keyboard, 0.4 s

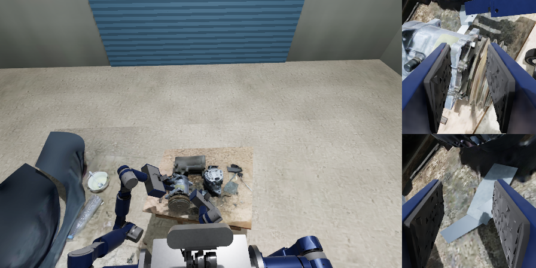R 8 1173 603, 0 62 79, 69 57 -44, 33. L -161 994 552, 54 81 22, 38 0 -92, 24. Camera 1230, 0 73 68, 100 0 0

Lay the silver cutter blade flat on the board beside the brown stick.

R> a2 f10 w7 e1 x33 L> d1 r1 x1
